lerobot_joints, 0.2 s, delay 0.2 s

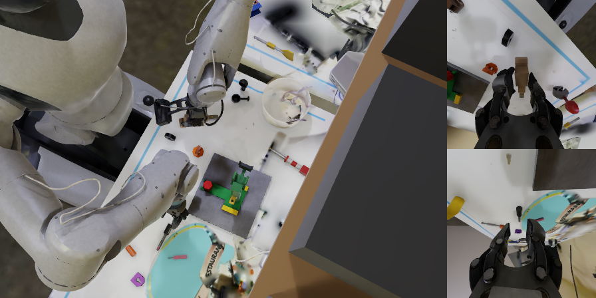R joints 16 -70 -49 -105 -9 -3 65, 312 -192 71, 0 -33 -95, 100 0 0, 32. L joints -10 -63 44 -110 61 -37 -17, 227 98 67, -21 -15 -97, -59 80 0, 27. Camera 508 -254 1199, -13 26 -96, 90 44 0
{"right_j1.pos": 16.4, "right_j2.pos": -69.9, "right_j3.pos": -48.8, "right_j4.pos": -104.7, "right_j5.pos": -9.3, "right_j6.pos": -2.6, "right_j7.pos": 64.8, "right_grip.pos": 26, "left_j1.pos": -10.3, "left_j2.pos": -63.4, "left_j3.pos": 43.8, "left_j4.pos": -110.4, "left_j5.pos": 60.9, "left_j6.pos": -37.0, "left_j7.pos": -17.4, "left_grip.pos": 22}

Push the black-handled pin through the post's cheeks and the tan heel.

{"right_j1.pos": 16.4, "right_j2.pos": -69.9, "right_j3.pos": -48.8, "right_j4.pos": -104.7, "right_j5.pos": -9.3, "right_j6.pos": -2.6, "right_j7.pos": 64.8, "right_grip.pos": 26, "left_j1.pos": -18.0, "left_j2.pos": -53.1, "left_j3.pos": 44.4, "left_j4.pos": -117.9, "left_j5.pos": 53.0, "left_j6.pos": -38.0, "left_j7.pos": -20.1, "left_grip.pos": 0}
